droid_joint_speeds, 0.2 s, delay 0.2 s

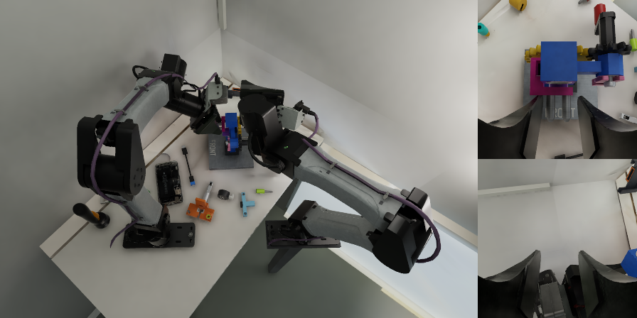R joints 46 54 42 -8 48 105, 298 -43 275, 97 -6 -23, -23 0 -97, 43. L joints -10 91 67 -51 54 71, 288 34 145, 1 -82 -57, -100 -2 0, 40. Camera -192 -8 837, 47 -2 -88, -2 -100 1

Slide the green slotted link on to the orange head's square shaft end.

[-0.01, -0.14, -0.08, 0.10, -0.12, -0.30, 0.50, 0.13, 0.01, 0.18, -0.35, 0.03, 0.22, 0.54]
